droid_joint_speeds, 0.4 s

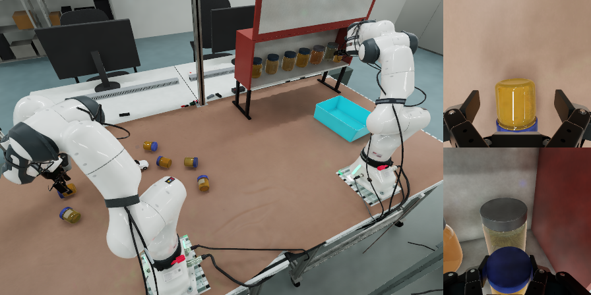R joints -15 36 -20 -85 95 160 -94, 751 -976 305, 84 -22 -49, -26 -97 -1, 56. L joints 35 35 2 -105 -14 134 130, 520 859 49, 1 -18 -98, -100 -9 1, 88. Camera -399 491 950, 66 -31 -69, -42 -91 1

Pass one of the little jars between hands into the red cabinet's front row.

[-0.02, 0.03, 0.02, 0.00, 0.10, 0.01, -0.10, 0.82, 0.01, 0.06, -0.01, 0.01, -0.01, 0.04, 0.01, 0.00]
